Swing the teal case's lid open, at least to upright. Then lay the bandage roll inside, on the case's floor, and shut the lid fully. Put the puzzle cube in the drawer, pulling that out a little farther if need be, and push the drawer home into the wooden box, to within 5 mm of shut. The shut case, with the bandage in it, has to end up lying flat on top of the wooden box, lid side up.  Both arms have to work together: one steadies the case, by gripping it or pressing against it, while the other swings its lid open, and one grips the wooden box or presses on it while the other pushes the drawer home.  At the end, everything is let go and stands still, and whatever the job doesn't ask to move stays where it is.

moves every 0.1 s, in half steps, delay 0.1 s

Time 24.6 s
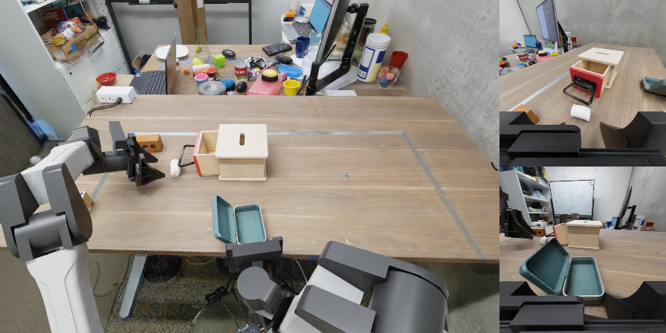C546 R496651329489513599599498511071 L430643387582532546549501413071

L540514539505510496500
L533526526501506497500
L529540515496502499500
L525538510
L523536504493500498500
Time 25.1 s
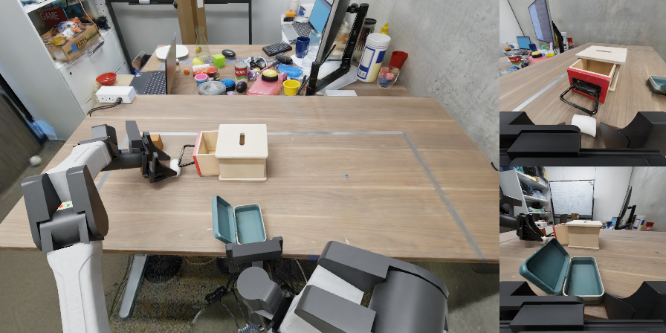C546 R496651329489513599599498511071 L436647392585531543545503411071

L516536498491500499500
L511536496490500497500
L507524495493500498500
L505514496497502499500
L504512499
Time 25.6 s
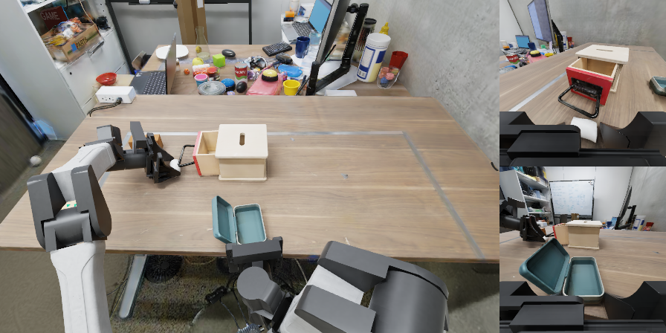C546 R496651329489513599599498511071 L438649393585531543545501411071

L504512499
L504512499
L504512501
L504512501
L504512501
L504512499
L504512499
L504510499
L504510499
L504510499
L504510499
L504508501
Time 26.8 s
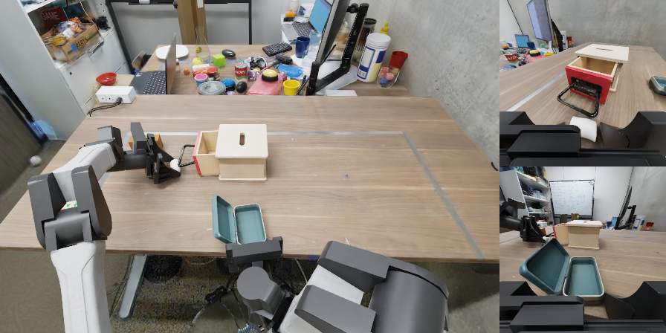C546 R496651329489513599599498511071 L438650393585532542544501410071

L504502501
hold
hold
hold
hold
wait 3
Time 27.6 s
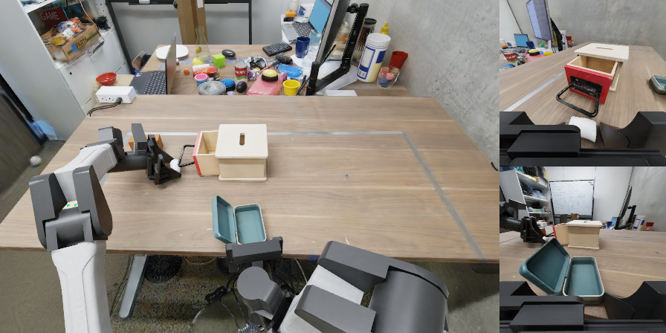C546 R496651329489513599599498511071 L439650393585532542544500410071

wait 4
L500498500
L500500500
L500500500500500500495
L500500500500500500495
L500500500500500500495
L500500500500500500490
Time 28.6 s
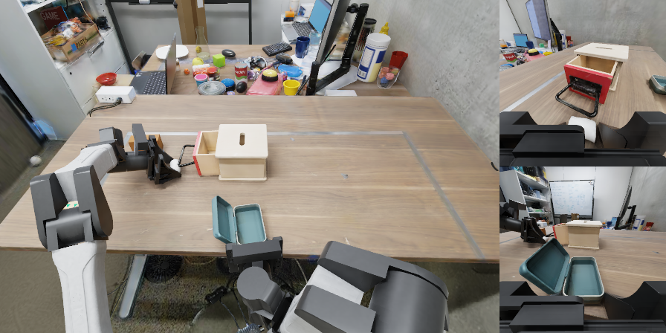C546 R496651329489513599599498511071 L439651392585532542544500410066

L500502500500500500495
L500500500500500500490
L500500500500500500490
L500500500500500500490
L500502500500500500490
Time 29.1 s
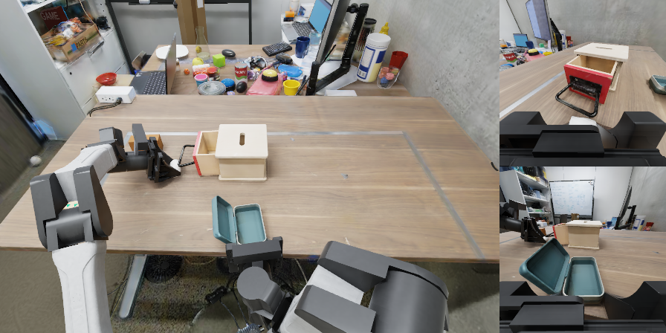C546 R496651329489513599599498511071 L439651392585532542544500410048

L500502500500500500490
L500500500500500500495
L500500500500500500495
L498496501500500500495
L496492501503500501505
